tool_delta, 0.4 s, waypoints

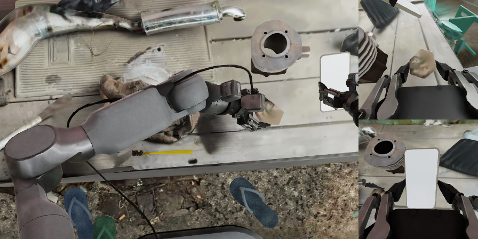R 399 1001 320, -7 76 65, 100 0 10, 81. L 240 1087 260, 74 67 0, -1 0 -100, 64. Camera 1119, 0 98 22, 100 0 0

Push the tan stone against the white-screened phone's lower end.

R500500500500500500459 L514487505501501499459
